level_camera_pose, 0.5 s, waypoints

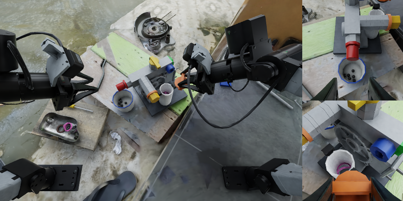R 105 387 239, -72 66 20, 28 2 96, 39. L -164 335 189, 67 63 39, 51 0 -86, 34. Camera 692, 0 92 39, 100 0 0
R526597310428566520528502596039 L459584297567563539551500414034

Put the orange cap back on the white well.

R516599308431570517526502597000 L459584297567563539550500414034
